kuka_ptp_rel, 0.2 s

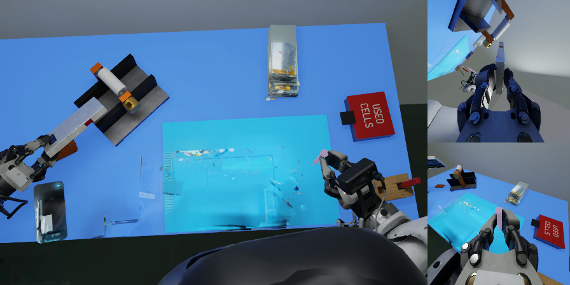R joints -143 33 77 -135 11 33 -69, 327 -238 175, 89 38 -24, 39 -92 1, 9. L joints 46 -25 -19 -64 -103 4 -61, 471 335 158, 58 -80 -13, 63 35 70, 14. Camera 191 26 1005, 25 -5 -97, -19 -98 0

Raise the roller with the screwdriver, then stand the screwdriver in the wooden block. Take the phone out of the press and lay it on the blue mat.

R: PTP_REL {A1 1.85, A2 -2.42, A3 -5.49, A4 0.28, A5 -0.50, A6 -0.57, A7 -3.37}
R: GRIP(0.0)
L: PTP_REL {A1 -0.05, A2 0.93, A3 -0.24, A4 -3.58, A5 -2.79, A6 3.69, A7 2.84}
L: GRIP(0.0)
